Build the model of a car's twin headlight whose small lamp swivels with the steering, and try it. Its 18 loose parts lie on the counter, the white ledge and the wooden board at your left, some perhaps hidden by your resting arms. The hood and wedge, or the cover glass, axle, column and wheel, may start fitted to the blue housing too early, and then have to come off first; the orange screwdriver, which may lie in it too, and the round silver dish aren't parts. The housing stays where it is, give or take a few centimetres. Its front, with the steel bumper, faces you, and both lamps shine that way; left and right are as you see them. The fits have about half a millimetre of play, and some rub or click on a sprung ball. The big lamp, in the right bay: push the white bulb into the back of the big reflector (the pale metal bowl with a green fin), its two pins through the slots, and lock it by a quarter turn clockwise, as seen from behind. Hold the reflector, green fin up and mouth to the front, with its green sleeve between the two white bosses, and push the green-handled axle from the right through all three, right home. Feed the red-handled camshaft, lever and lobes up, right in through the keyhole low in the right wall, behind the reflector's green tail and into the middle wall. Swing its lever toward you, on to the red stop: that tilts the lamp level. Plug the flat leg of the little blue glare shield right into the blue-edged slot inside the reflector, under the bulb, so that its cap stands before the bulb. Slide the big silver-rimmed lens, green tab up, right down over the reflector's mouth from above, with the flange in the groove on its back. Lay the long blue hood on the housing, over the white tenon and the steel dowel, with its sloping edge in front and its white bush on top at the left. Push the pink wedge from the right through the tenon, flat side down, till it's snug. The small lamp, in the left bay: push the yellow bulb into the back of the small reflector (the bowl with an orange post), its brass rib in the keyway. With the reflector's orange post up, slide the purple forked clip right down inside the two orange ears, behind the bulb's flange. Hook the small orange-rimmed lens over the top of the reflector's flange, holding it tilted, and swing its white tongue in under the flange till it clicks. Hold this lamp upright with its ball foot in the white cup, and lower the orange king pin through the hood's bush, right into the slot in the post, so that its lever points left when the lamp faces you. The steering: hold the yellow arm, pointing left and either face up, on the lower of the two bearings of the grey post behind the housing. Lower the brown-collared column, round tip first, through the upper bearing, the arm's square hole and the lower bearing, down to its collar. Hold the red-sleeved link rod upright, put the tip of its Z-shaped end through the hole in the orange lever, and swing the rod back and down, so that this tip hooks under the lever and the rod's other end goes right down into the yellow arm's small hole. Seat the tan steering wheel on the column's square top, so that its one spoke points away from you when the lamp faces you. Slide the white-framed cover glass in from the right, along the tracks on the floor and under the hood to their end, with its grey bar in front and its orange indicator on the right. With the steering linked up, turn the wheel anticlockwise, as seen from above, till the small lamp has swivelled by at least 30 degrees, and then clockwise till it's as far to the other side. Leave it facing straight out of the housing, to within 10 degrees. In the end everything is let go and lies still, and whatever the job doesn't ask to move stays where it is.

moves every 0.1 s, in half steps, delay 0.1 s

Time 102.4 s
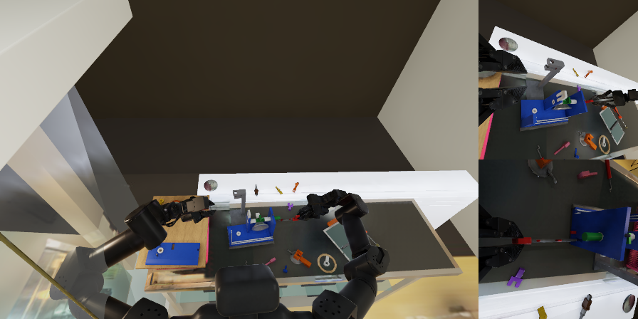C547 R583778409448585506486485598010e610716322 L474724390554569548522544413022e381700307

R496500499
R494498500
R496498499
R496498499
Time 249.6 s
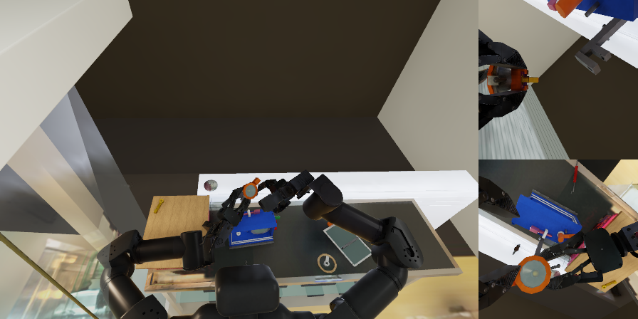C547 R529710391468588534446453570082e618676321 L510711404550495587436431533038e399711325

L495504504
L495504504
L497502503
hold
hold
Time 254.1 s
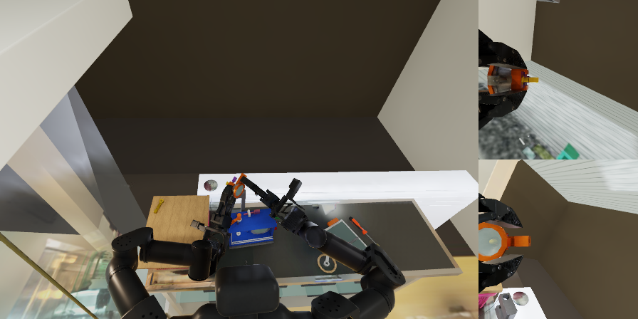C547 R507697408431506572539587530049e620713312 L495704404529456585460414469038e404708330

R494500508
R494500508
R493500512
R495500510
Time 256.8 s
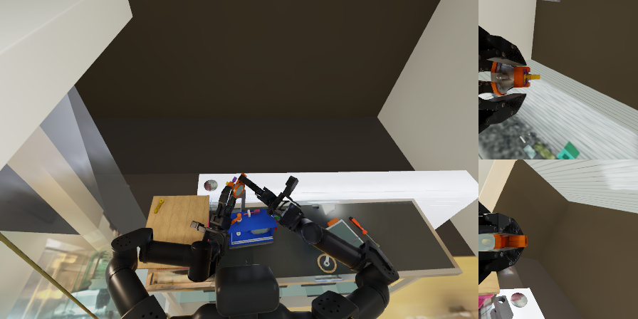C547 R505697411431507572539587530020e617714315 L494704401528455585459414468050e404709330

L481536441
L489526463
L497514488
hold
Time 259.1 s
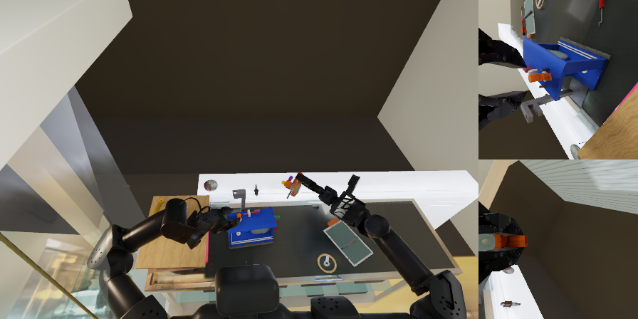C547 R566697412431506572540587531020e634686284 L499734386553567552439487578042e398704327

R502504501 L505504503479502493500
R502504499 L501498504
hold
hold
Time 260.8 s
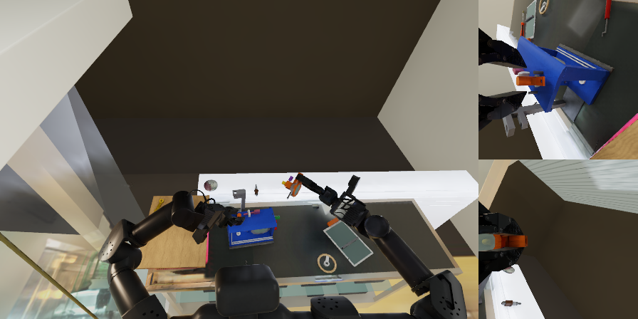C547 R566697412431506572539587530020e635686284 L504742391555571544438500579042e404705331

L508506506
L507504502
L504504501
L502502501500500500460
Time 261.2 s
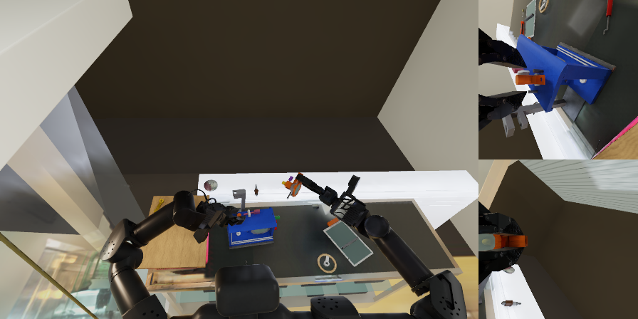C547 R566697412431506572539587530020e635686284 L505742392555571544438499579042e404706332

L502502499500500500460
L500500500499500498469
L500500500499500498483
L500500500500498500483
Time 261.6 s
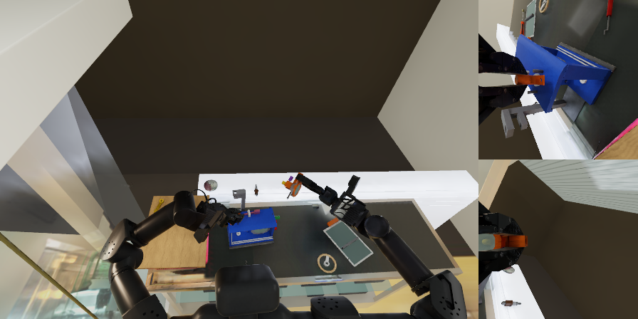C547 R566697412431506572539587530020e635686284 L505743392555571544438500579018e405706332

L500500500500500500483
hold
hold
hold
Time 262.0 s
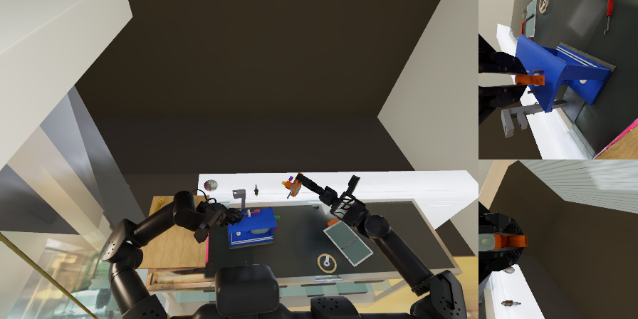C547 R566697412431506572539587530020e635685284 L505743392555571544438500579018e405706332

hold
R496492470501500498490 L500492500
R490484438505498494490 L502482499
R470498403511494487490 L502466499
R456516384515492481490 L500456500
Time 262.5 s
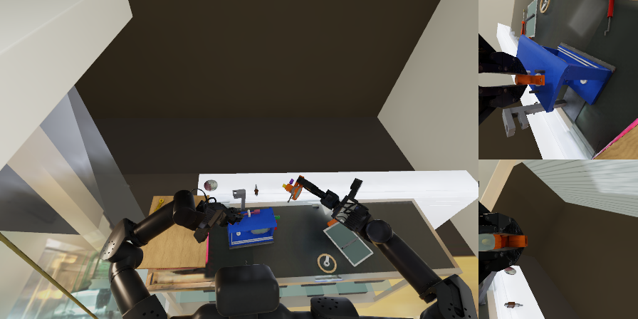C547 R565694404430505572541584534020e634678277 L505741392555571544438500578018e405705332

R441540382517490479490 L502468499
R438548393519490478490 L502486501
R431558405521490477490 L502496501
R429564414522490475490 L502496499
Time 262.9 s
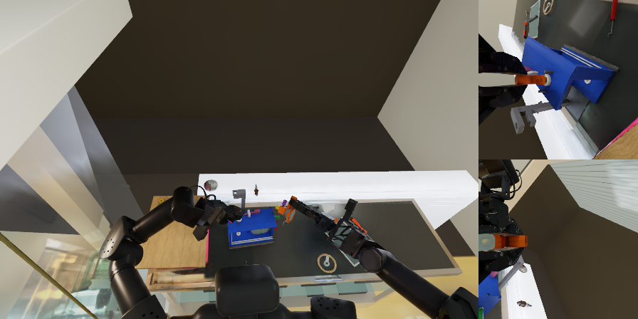C547 R554701382427506568552570549020e632667264 L505737392555571544438500578018e405702333

R428574423520490475490 L502496499
R430578431521490477490 L500496500
R426584440521488477490
R425590449519488478490
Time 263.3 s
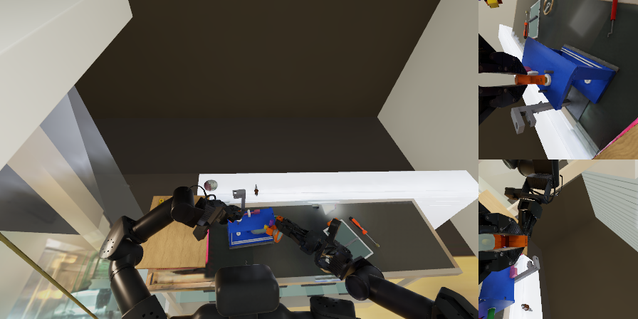C547 R540715367423509564560547565020e632670266 L505737392555571544438500579018e405702333

R426592461521490479490 Le496488499
R430596472521490477490 Le496488499
R432600486521490477490
R430600497522490477490
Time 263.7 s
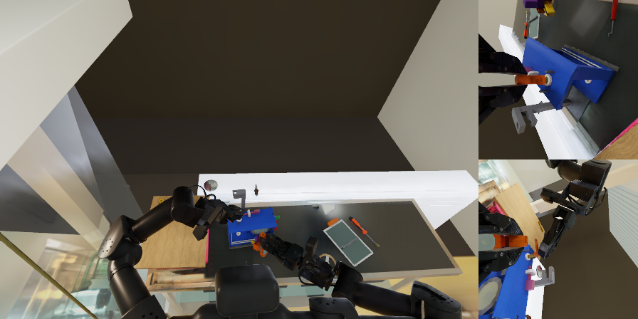C547 R525734360420513559560523576020e635687278 L505736392555571544438500579018e405701333

R435604519519490480490
R438604539518492482490
R460582555513496488490
R475556559508498493490
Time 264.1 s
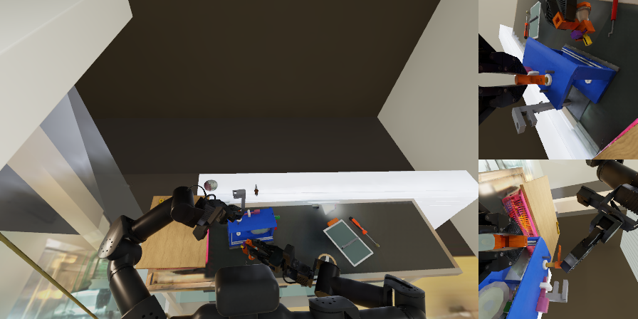C547 R513756364419518556557504582020e631708289 L505736392555571544438500579018e404701333

R482526545505508496490
R479508527501518498490
R474498512500520500490
R473498506500520500490
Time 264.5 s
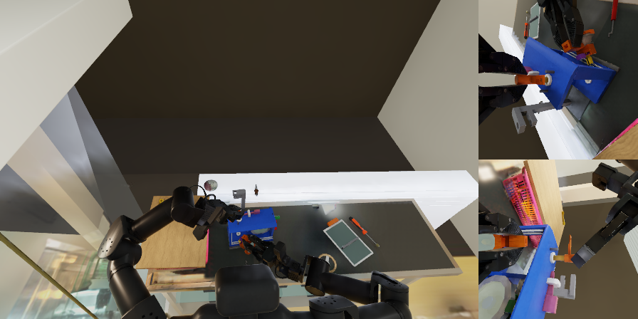C547 R510762373425519563564500577020e627716294 L505736392555571544438500579018e404701333

R480498502500512500490
R486496496
R496496499
R498498499
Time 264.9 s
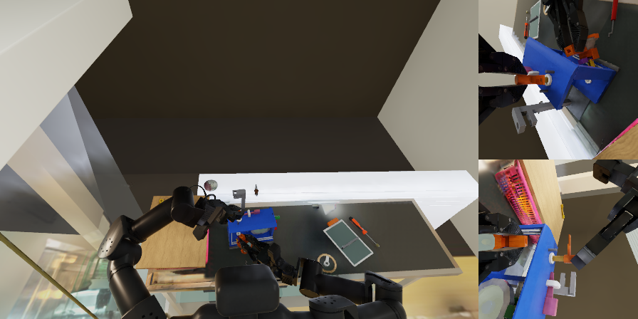C547 R507762374430519568569500572020e625720296 L505736392555571544438500579018e404701333

R498498499
R498496499
R498496499
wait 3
R498500507498502501490
R497500511
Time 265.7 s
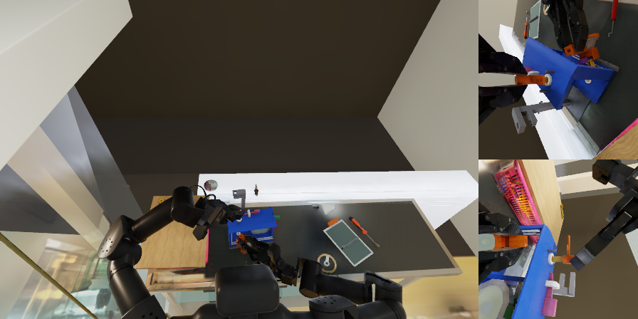C547 R507762373430519568570500572020e624720296 L505736392555571544438500579018e404701333

R496496516500504500490
R497496520501506498490
R498498515
R498496515500504500490
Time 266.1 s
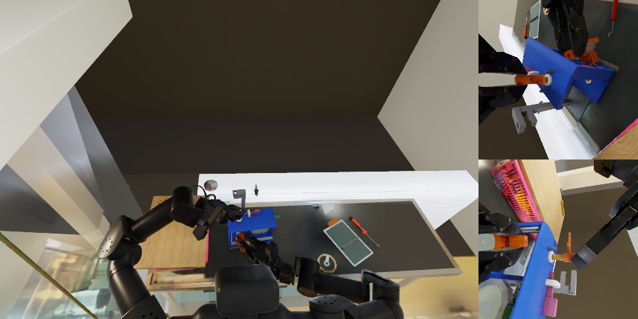C547 R506762376432520570572500570020e623721297 L505736392555571544438500579018e404701333

R499498517500506500490
R497496518500506500490
R497498518499506498490
R498498515
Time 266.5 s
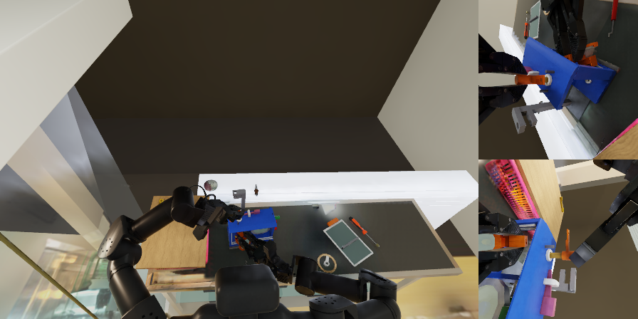C547 R505762378434521573574500567020e622722299 L505736392555571544438500579018e404701333

R498494515500504500490
R499496517
R497496518500504500490
R497498520500506500490
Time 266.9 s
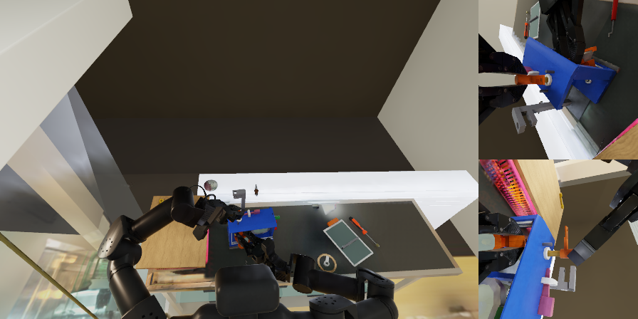C547 R504762380436522574576501565020e621724300 L505736392555571544438500579018e404701333

R499498517
R503494516505506503490
R505492517510508505490
R502494514511508509490
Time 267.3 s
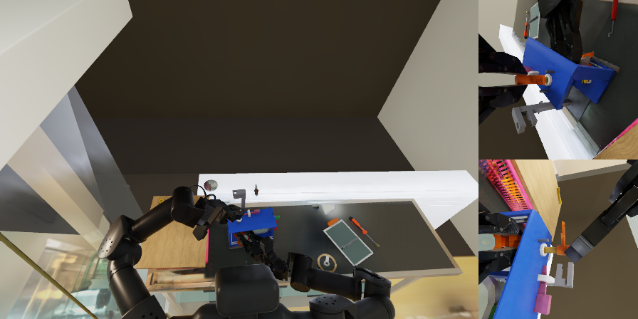C547 R504760384439519577578500562020e619726301 L505736392555571544438500579018e404701333

R503502512508508506490
R501504510511504509490
R499498513516500512490
R501506510511500509490
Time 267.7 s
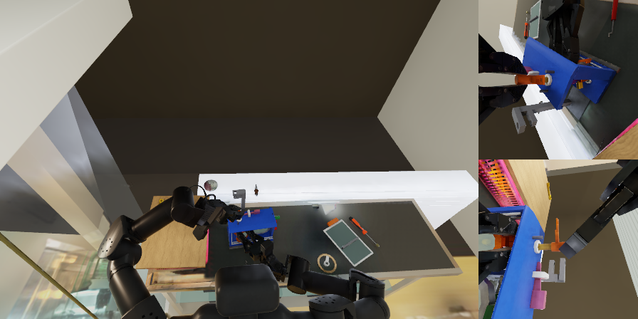C547 R504758386441507580581500559020e616730301 L505736392555571544438500579018e404701333

R501506512510500507490
R500502515513498511490
R503504516511500509490
R502506514508502506490
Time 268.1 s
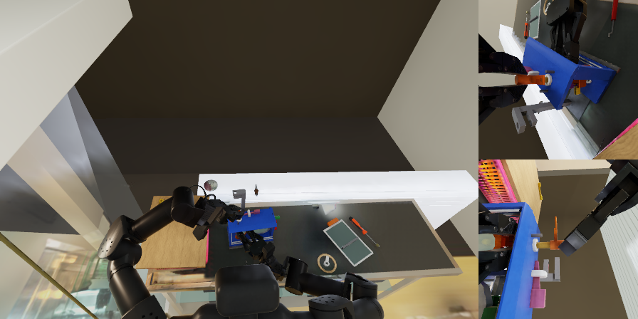C547 R503758388440495580580500560020e612735301 L505736392555571544438500579018e404701333

R500502515506500505490
R498502515506500505490
R499500517506500505490
R499500511
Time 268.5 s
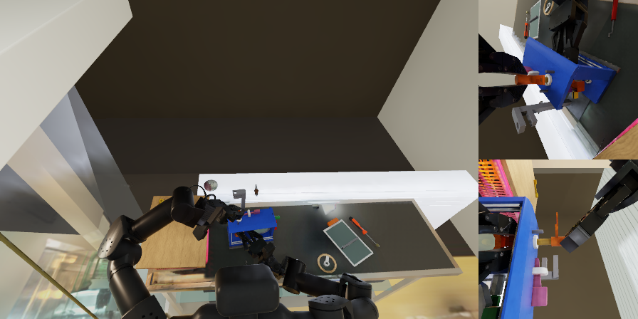C547 R503759391440489580580501560020e609738301 L505736392555571544438500579018e404701333

R504500505
R503500503
hold
hold
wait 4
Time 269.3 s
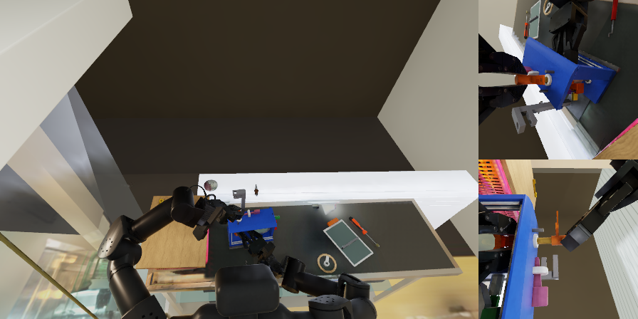C547 R503759392440488579580501560020e608739302 L505736392555571544438500579018e404701333

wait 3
R500500500498498501490
R500502500
R500502500
R500504500
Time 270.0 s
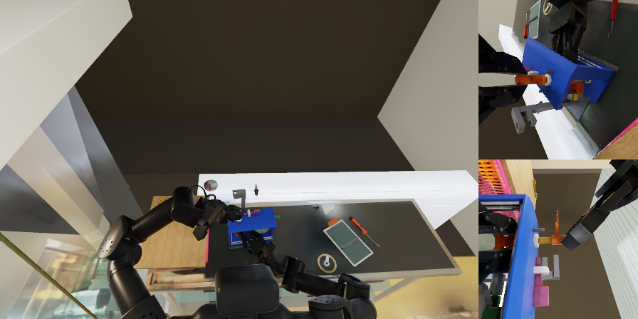C547 R503759392440489579580502561020e608739302 L505736392555571544438500579018e404701333

R500506500
R499506498
R499506498
R498508499
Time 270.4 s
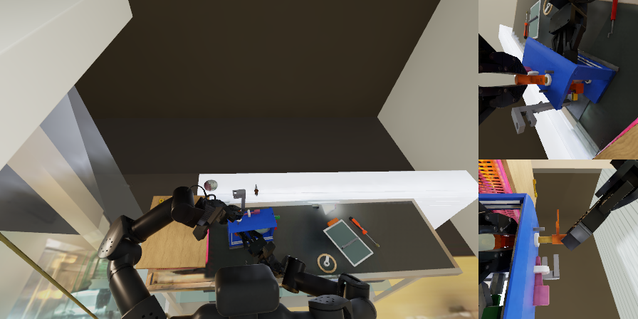C547 R503759392440488579580501560020e608739302 L505736392555571544438500579018e404701333

R497508497
R499508496
R499508496
R499510496
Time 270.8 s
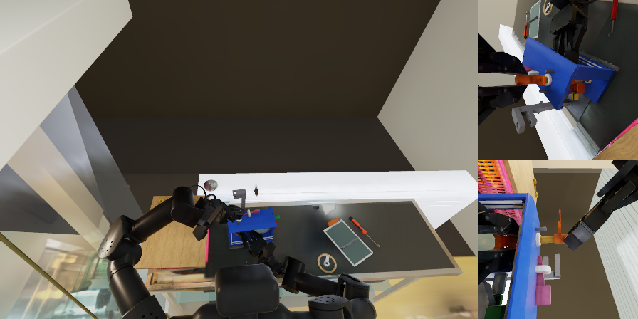C547 R503760392440488579580501560020e608739302 L505736392555571544438500579018e404701333

R497508497
R498506499
R498506499
R499506498
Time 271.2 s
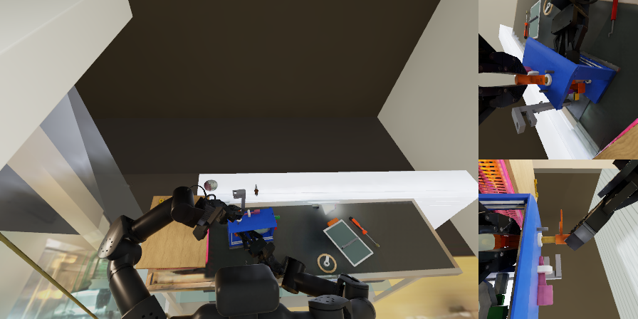C547 R503761392440488579580501560020e607739301 L505736392555571544438500579018e404701333

R499504496
R499504496
R499504498
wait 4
R498502499501500498490
hold
hold
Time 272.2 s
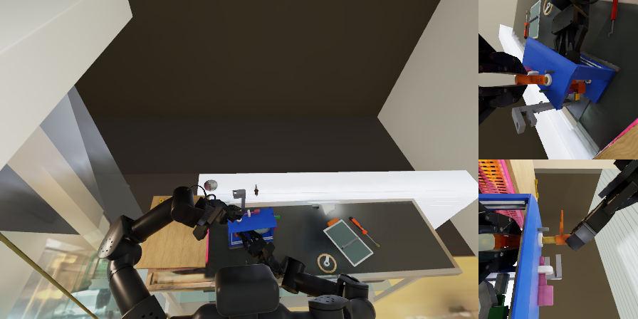C547 R503761392440488579580501561020e607739301 L505736392555571544438500579018e404701333

hold
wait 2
L500500500500502500490
L500500500500504500490
L500502500
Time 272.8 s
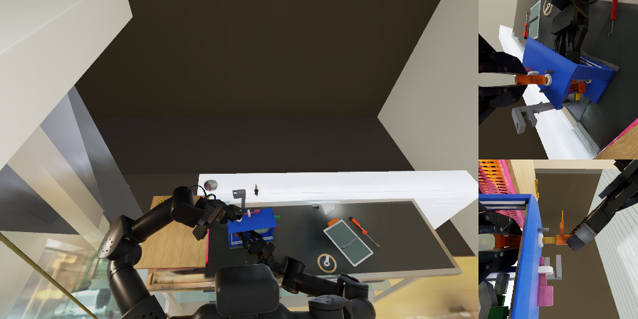C547 R503761392440488579580500560020e607739302 L505736392556571543439500579018e404701333

L500504500
L500506500
L500506500
L500508500
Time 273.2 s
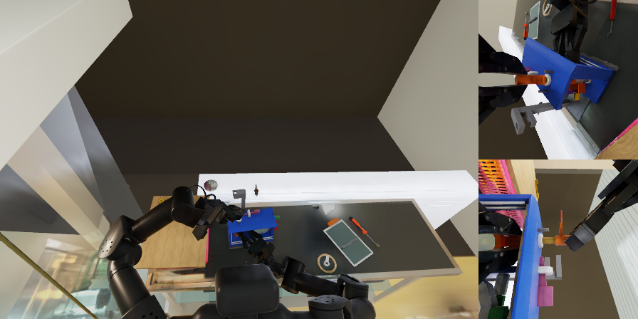C547 R503761392440488579580500561020e607739302 L505737392556571543439500579018e404701333

L500512500
L500514500
L500512500
L500508500
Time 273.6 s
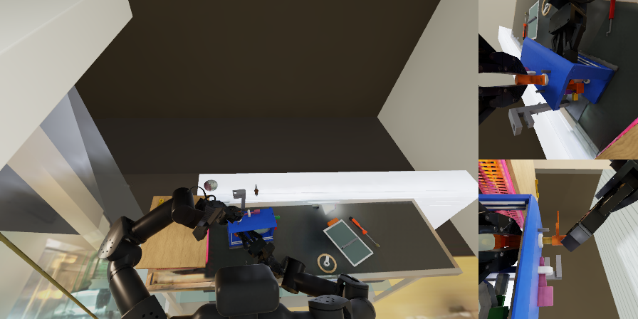C547 R503761392440488579580500561020e607739302 L505739392556571543439500579018e404702332

L500506500
L500506500
L500508500
L500508500
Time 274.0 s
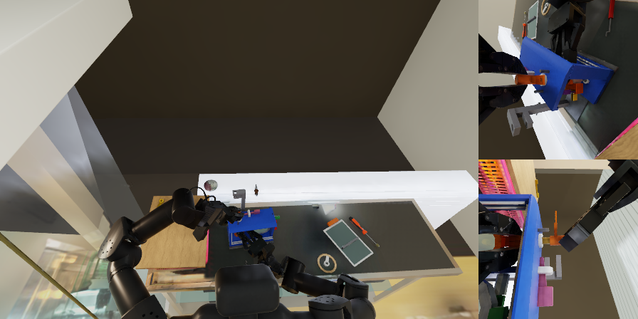C547 R503761392440488579580500561020e607739302 L505739392556571543439500579018e404703332

L500508500
L500508500
L500508500
L499510498
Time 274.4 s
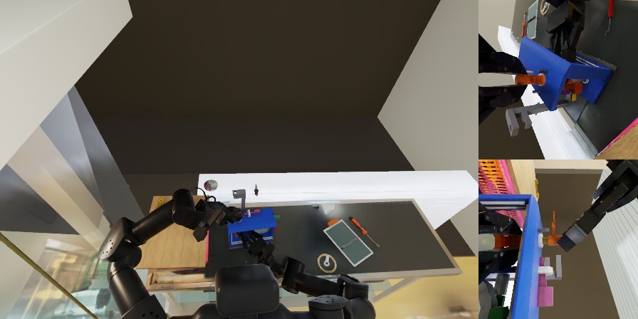C547 R503761392440488579580500561020e607739302 L505740392556571543439500579018e404703332

L499516498
L500516500
L499516498
L499510498
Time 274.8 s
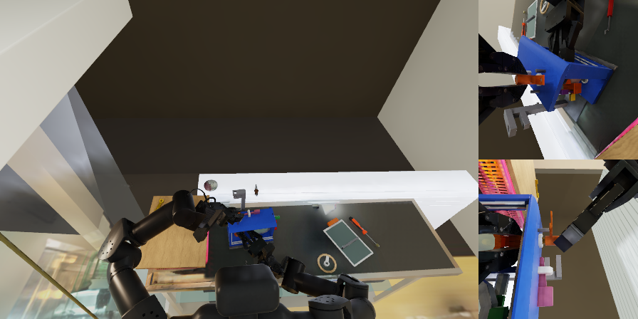C547 R503761392440488579580500561020e607739302 L505742392556570543439500579018e404704331

L499510498
L499510498
L499508498
L499506498
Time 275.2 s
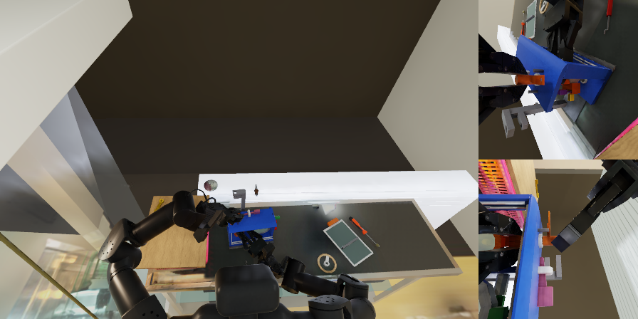C547 R503761392440488579580500561020e607739302 L505743392556571543439500579018e404705331

L499506498
L499506498
L499504498
L499504498
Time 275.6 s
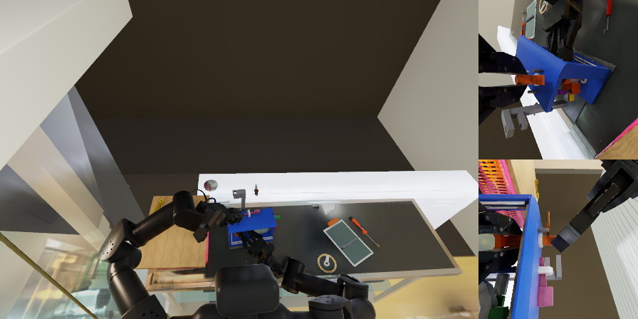C547 R503761392440488579580500561020e607739302 L505743392556571543439500579018e404705331

L499504498
L499504498
L499504498
L499504498
R500500500502500499514 L499504498
R500500500502500499512 L499504498
R502500499500500500510 L499504498
R505498503 L499504498
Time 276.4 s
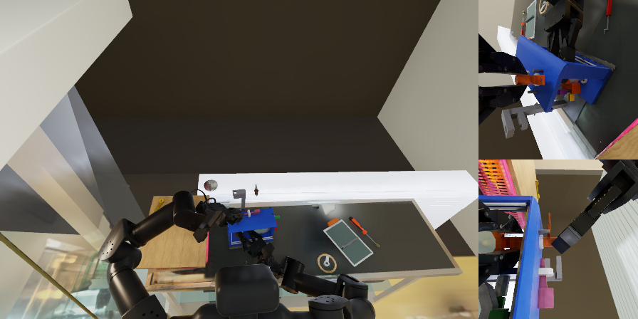C547 R503762392440488579579500561028e607740302 L505743392556570543439500580018e404705331

R502496501 L499504498
R500494500 L499504498
R500494500 L499504498
R515496481 L499504498
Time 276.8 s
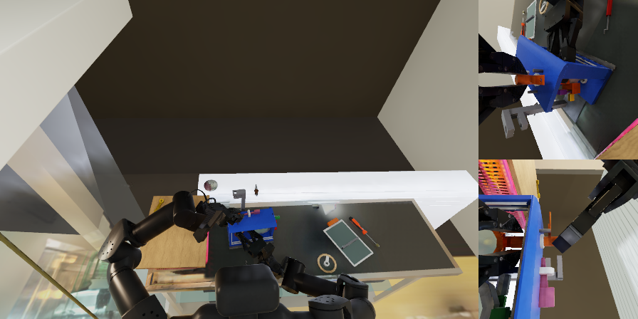C547 R503762392440489579579500561030e608739301 L505743392556570543439500580018e404705331

R531498462 L499504498
R535504455 L501502498498512501490
R528504461 L501502498500522500490
R524504468 L501500498500520500490
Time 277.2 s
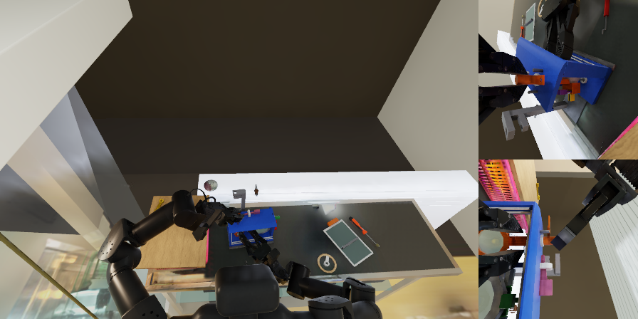C547 R508761385440488579580500561030e612737298 L505743392559570540444500583018e403704331

R513502482 L499500498500510500490
R510502485 L500500500500508500490
R510500483 L500500500500510500490
R512502484 L500500500501510502490
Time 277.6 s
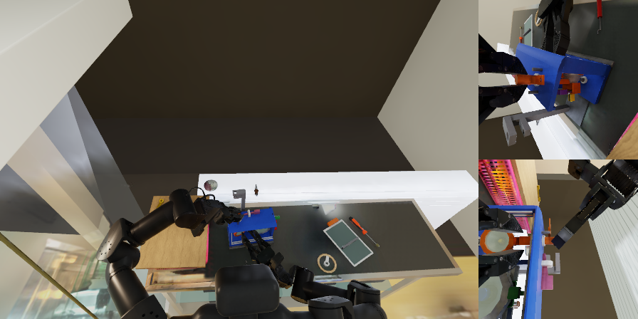C547 R511761381440488579580500561030e615735295 L506743392563570534452500588018e403703331

R509500487 L500500500501508502490
R509500487 L500500500500508500490
R507500488 L500500500500508500490
R507502490 L500500500498506501490
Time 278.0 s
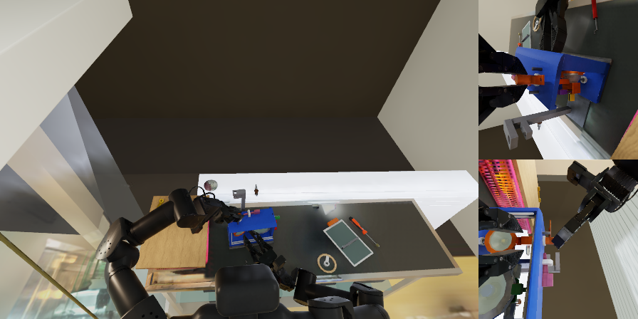C547 R513761378440488579580500561030e616734294 L506743392564570530458499591018e402702331

R507500490 L500500500498506501490
R504500493 L501500498500518500490
L501500498500530500490
L501500498500532500490
